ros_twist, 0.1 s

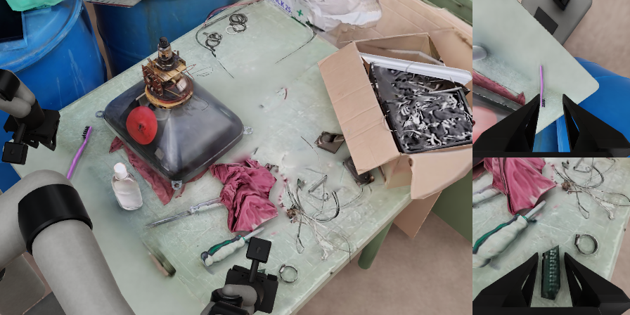R 357 -342 15, 61 34 -72, 48 -88 0, 45. L 215 185 117, 3 0 -100, -58 82 -1, 37. Camera 5 -628 1086, 41 41 -82, 70 -71 0

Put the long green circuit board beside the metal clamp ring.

right_twist: {linear: {x: -0.020, y: -0.006, z: 0.073}, angular: {x: 0.00, y: 0.00, z: 0.00}}
right_gripper: {position: 0.046}
left_twist: {linear: {x: 0.000, y: 0.000, z: 0.000}, angular: {x: 0.00, y: 0.00, z: 0.00}}
left_gripper: {position: 0.038}
